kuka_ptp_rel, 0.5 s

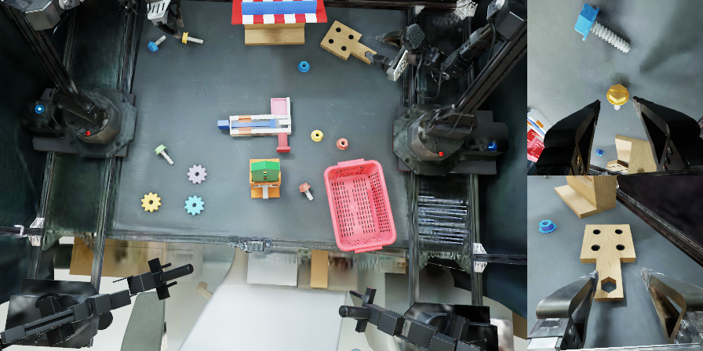R joints -96 18 68 -67 -67 2, 271 -311 40, 47 80 -37, 87 -49 4, 52. L joints 68 15 20 -21 66 -108, 288 262 50, -28 -24 -93, 95 5 -30, 41. Camera -311 -21 1048, 18 1 -98, 6 -100 0

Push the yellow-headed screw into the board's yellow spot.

R: PTP_REL {A1 0.27, A2 0.18, A3 0.05, A4 0.23, A5 -0.17, A6 -0.17}
R: GRIP(52.7)
L: PTP_REL {A1 -0.04, A2 0.15, A3 -0.01, A4 -0.03, A5 -0.14, A6 0.03}
L: GRIP(42.2)
